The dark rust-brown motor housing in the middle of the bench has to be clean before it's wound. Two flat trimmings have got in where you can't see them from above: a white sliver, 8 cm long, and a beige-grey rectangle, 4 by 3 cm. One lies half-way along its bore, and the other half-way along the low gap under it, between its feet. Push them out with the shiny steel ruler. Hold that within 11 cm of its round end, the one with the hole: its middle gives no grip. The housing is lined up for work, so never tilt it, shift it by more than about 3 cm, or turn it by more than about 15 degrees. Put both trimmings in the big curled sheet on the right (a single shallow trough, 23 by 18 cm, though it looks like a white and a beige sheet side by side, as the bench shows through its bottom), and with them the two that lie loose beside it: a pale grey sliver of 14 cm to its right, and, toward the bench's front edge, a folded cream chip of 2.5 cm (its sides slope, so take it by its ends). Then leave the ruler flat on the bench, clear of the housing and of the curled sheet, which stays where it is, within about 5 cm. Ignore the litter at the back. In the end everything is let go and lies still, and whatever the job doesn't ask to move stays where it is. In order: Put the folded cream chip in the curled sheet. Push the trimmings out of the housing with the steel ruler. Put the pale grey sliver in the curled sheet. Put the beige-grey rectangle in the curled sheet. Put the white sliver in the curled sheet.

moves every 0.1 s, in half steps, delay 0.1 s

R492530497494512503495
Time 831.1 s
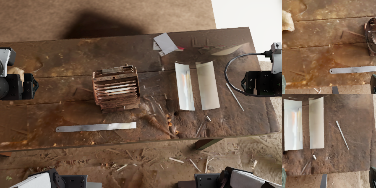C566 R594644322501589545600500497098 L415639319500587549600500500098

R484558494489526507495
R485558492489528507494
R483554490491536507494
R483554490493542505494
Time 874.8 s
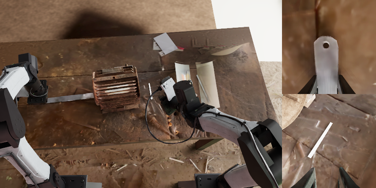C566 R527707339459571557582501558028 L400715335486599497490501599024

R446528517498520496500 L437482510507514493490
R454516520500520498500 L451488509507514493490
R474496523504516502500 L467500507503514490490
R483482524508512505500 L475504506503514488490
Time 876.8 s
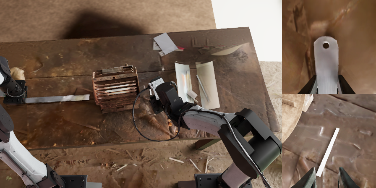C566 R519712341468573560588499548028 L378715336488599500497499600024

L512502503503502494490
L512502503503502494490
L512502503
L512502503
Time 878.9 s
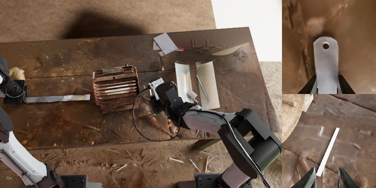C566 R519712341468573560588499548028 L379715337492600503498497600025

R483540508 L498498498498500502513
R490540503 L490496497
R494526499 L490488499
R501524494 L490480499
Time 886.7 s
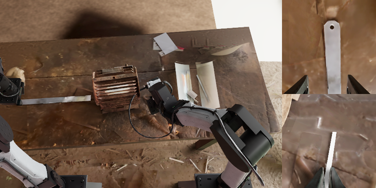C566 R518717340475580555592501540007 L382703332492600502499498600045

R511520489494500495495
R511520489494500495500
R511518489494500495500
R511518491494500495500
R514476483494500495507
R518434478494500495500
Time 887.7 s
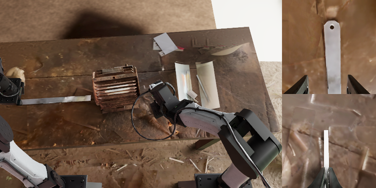C566 R524717334482586547592497540004 L382703332492600502499498600045

R477438526515500514500
R477438526515500514500
R480444524513500511500
R482458520511500509500
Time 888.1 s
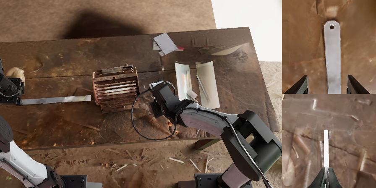C566 R523713335480584550592498540004 L382703332492600502499498600045

R489478511506500505500
R495492506
R496496504
hold
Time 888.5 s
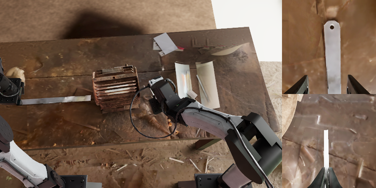C566 R521709337478582553592500540004 L382703332492600502499498600045

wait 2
R525492511
R552482523
R560478526
R573484529
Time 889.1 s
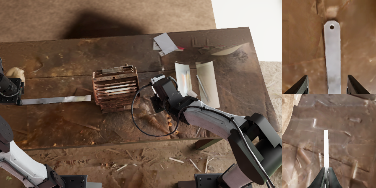C566 R524707339478581554592500538004 L382703332492600502499498600045

R576496526498492500500
R572506519496492498500
R573514515494490497500
R575520514494490497500
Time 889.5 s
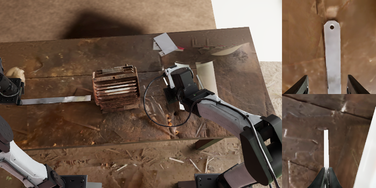C566 R536703347479580556593500536004 L382703332492600502499498600045

R571522511494490497500
R571528511494490497500
R565534511494488499500
R563538510492490499500
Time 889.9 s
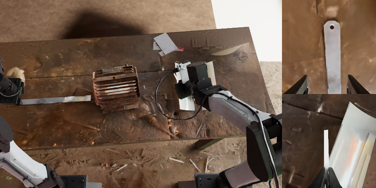C566 R548703352479580556593499536004 L382703332492600502499498600045

R542540500492490499500
R530548499490490499500
R526548499492490501500
R528552499490492501500
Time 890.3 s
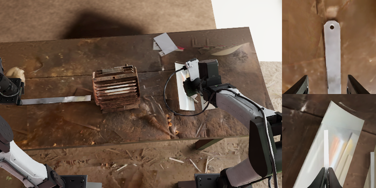C566 R555705354478580556593499538004 L382703332492600502499498600045

R526548497492494499500
R520544496492494499500
R519542494492494501500
R519544494492496501500
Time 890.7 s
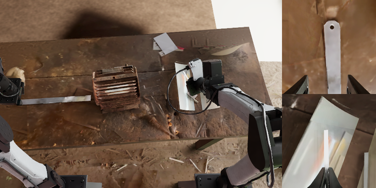C566 R559708356478580556592499538004 L382703332492600502499498600045

R519542494492496501500
R519542492490496501500
R515540489490496501500
R511536489492496501500
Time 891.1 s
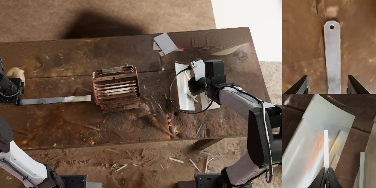C566 R561709357478580555592499539004 L382703332492600502499498600045

R507530491494496501500
R507530489492496501500
R507532487492496501500
R507532487492496501500
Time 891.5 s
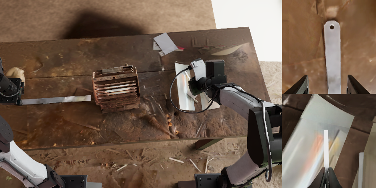C566 R561710357477580555592499539004 L382703332492600502499498600045

R505528488492498499500
R501518488
R501512490
R501510492
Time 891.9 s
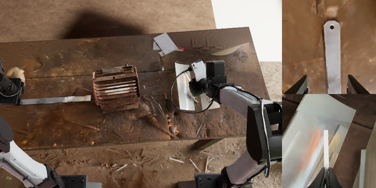C566 R562712357476581553592500540004 L382703332492600502499498600045

R501508492
R501508494
R500504496
R500504496
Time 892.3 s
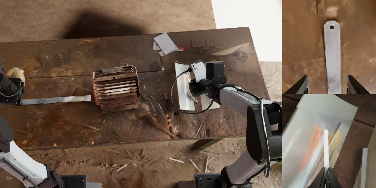C566 R562713356476582553592501540004 L382703332492600502499498600045

R500502498
R500500498500500500516
R500500500500500500516
R500500500500500500509
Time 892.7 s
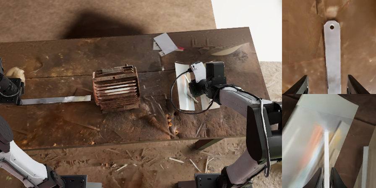C566 R562714356476582552592501540015 L382703332492600502499498600045

hold
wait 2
R500452500
R500404500
R498392520510500501500
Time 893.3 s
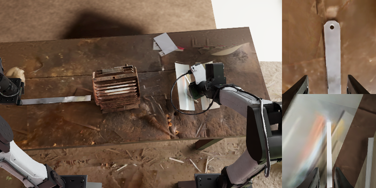C566 R562715351477586545592503540020 L382703332492600502499498600045

R495392548526500503500
R496430536522500502500
R498460520512500501500
R498462518510500501500
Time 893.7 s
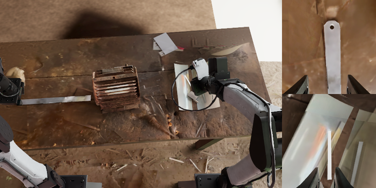C566 R562706353477585548592502540020 L382703332492600502499498600045

R498462518512500501500
R498462518512500501500
R498468516510500501500
R499480512506500501500
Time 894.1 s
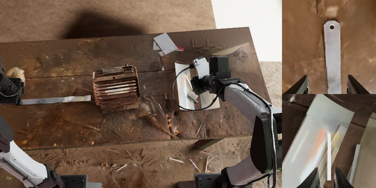C566 R562703355477583550592501540020 L382703332492600502499498600045

R499494506
hold
hold
hold
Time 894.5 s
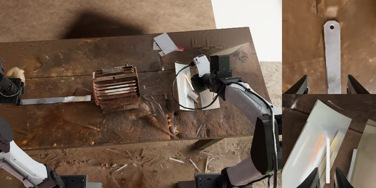C566 R562702356476582552592501540020 L382703332492600502499498600045

hold
hold
hold
hold
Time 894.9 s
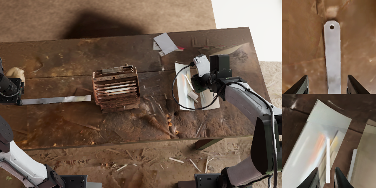C566 R562702356476582552592501540020 L382703332492600502499498600045

hold
hold
hold
hold
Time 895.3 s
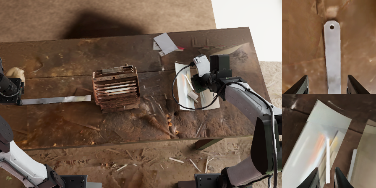C566 R562702356476582552592501540020 L382703332492600502499498600045

hold
hold
hold
hold
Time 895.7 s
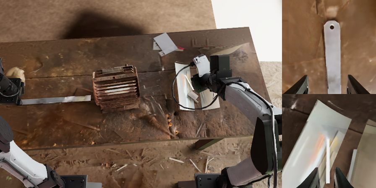C566 R562702356476582552592501540020 L382703332492600502499498600045

done
